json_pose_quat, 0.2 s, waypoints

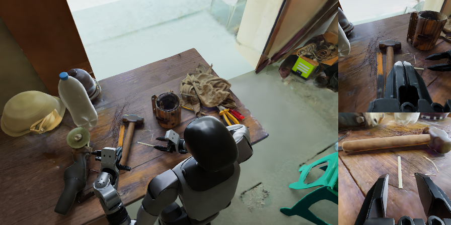R 254 60 40, 61 73 -31, 77 -64 0, 35. L 225 218 166, 77 -56 -30, -59 -81 1, 0. Camera -216 217 973, 52 -24 -82, -42 -91 0
{"right": {"position": [0.254, 0.060, 0.040], "rotation": [0.250, -0.731, -0.344, -0.534], "gripper": 0.035}, "left": {"position": [0.225, 0.218, 0.166], "rotation": [0.187, 0.767, -0.246, 0.562], "gripper": 0.000}}

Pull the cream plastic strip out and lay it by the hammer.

{"right": {"position": [0.251, 0.055, 0.055], "rotation": [0.251, -0.731, -0.340, -0.536]}, "left": {"rotation": [0.192, 0.765, -0.250, 0.562]}}
